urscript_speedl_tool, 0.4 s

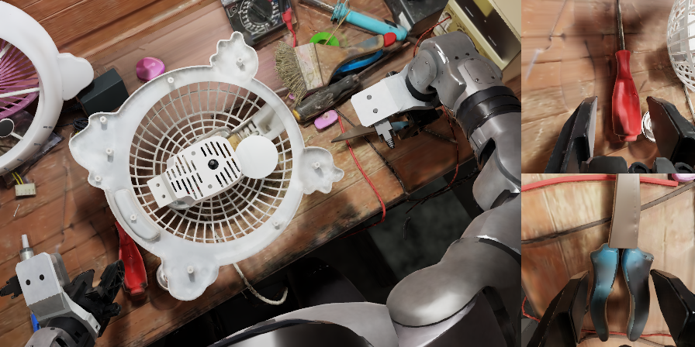R 195 753 276, -10 99 -6, -38 2 93, 51. L -203 716 53, 12 73 67, 90 -36 23, 40. Camera 778, 0 97 25, 100 0 0

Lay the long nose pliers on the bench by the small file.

speedl(in_tool([0.000, 0.000, 0.012, -0.01, -0.04, -0.01]), a=5) # right
rq_move(145) # right
speedl(in_tool([0.000, 0.000, 0.000, 0.00, 0.00, 0.00]), a=5) # left
rq_move(130) # left
